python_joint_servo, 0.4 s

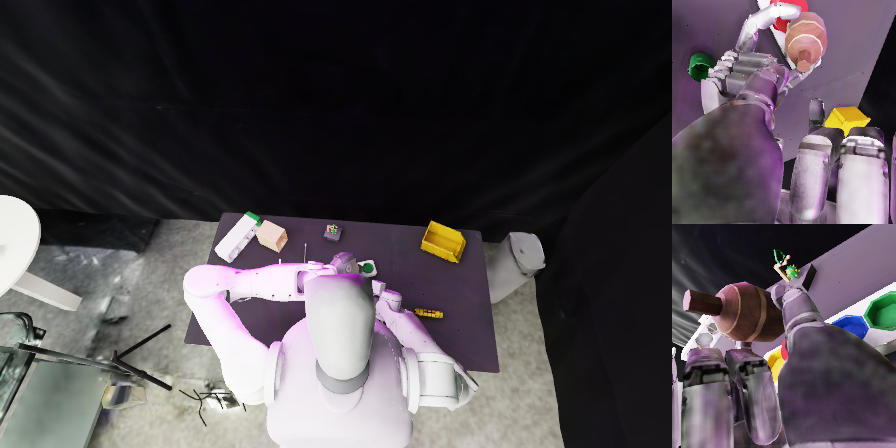R joints 11 -29 53 98 74 -28 -18, 424 -10 110, 92 34 19, 33 -94 12, 44, tips -48 -70 200, -47 -128 201, -25 -78 97, -4 -80 91, 14 -85 82. L joints 90 -42 -12 122 -135 25 -16, 386 -11 186, 45 4 -89, 54 -81 23, 36, tips -44 80 194, -45 128 195, -22 83 95, -3 85 90, 15 90 78. Camera -93 -1 1357, 50 3 -87, 4 -100 -1
right.servo_j([0.196, -0.513, 0.921, 1.705, 1.287, -0.484, -0.310])
right.gripper.move(0.044)
right.move_thumb(-0.048, -0.070, 0.200)
right.move_index(-0.047, -0.128, 0.201)
right.move_middle(-0.025, -0.078, 0.097)
right.move_ring(-0.004, -0.080, 0.091)
right.move_little(0.014, -0.085, 0.082)
left.servo_j([1.575, -0.738, -0.209, 2.125, -2.359, 0.429, -0.275])
left.gripper.move(0.036)
left.move_thumb(-0.044, 0.080, 0.194)
left.move_index(-0.045, 0.128, 0.195)
left.move_middle(-0.022, 0.083, 0.095)
left.move_ring(-0.003, 0.085, 0.090)
left.move_little(0.015, 0.090, 0.078)

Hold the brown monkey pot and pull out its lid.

right.gripper.move(0.030)
left.servo_j([1.541, -0.721, -0.247, 2.045, -2.415, 0.351, -0.272])
left.gripper.move(0.038)
